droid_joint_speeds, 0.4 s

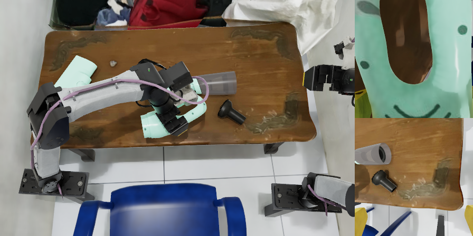R joints -5 71 85 -78 -19 -4, 263 -369 279, 44 29 -85, 12 -96 -27, 94. L joints -57 113 95 -62 9 -4, 203 35 112, -3 -23 -97, -81 -57 16, 90. Camera -167 -9 1015, 38 3 -92, 6 -100 0

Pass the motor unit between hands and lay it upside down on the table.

[0.30, -0.16, -0.46, 0.49, -0.39, 0.38, 0.00, 0.25, -0.26, -0.23, 0.37, 0.47, -0.32, 0.48]
